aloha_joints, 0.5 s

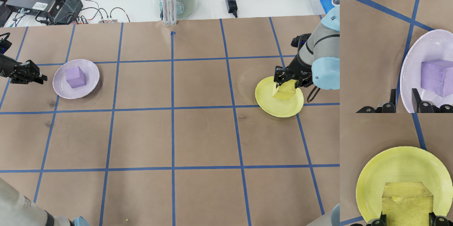R joints 72 -71 104 -124 -90 -3, 582 -419 88, -1 0 -100, -26 -97 0, 50. L joints -55 -124 -88 -69 62 22, 660 516 72, 13 -48 -87, 22 -84 50, 24. Camera 171 -21 795, 41 3 -91, -1 -100 -4
[-0.964, -2.159, -1.528, -1.207, 1.079, 0.391, 0.28, 1.252, -1.232, 1.812, -2.167, -1.571, -0.060, 0.57]

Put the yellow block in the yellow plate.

[-0.964, -2.159, -1.528, -1.207, 1.079, 0.391, 0.27, 1.244, -1.181, 1.865, -2.273, -1.570, -0.065, 0.18]
